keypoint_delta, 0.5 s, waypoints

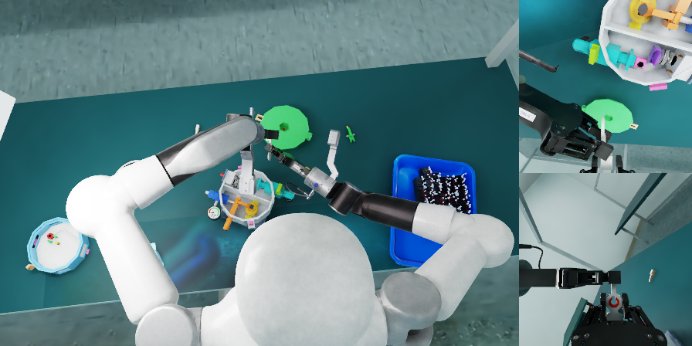R 21 1037 476, -80 -2 60, 28 88 39, 24. L 12 1018 510, 27 88 40, -96 21 18, 27. Camera 1260, -1 93 36, 100 1 0

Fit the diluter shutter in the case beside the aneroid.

R500500500496488495504511505 L501503501527495495475506505
